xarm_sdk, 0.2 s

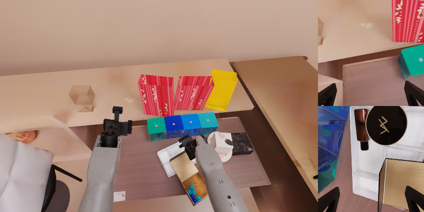R 530 -84 152, 28 16 -95, -82 -47 -33, 85. L 585 277 366, 76 6 -64, -3 -99 -12, 89. Base. Camera 162 57 1070, 60 2 -80, 1 -100 -2
right.set_servo_cartesian([530.2, -84.0, 151.5, -161.0, 0.1, -60.2])
right.set_gripper_position(805)
left.set_servo_cartesian([585.2, 277.1, 366.2, -169.2, -49.1, -10.0])
left.set_gripper_position(840)
base.move(0.0, 0.0, 0.0)

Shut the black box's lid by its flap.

right.set_servo_cartesian([519.6, -55.7, 152.5, -160.5, 0.7, -59.5])
right.set_gripper_position(813)
left.set_servo_cartesian([585.2, 277.0, 366.1, -169.2, -49.0, -9.9])
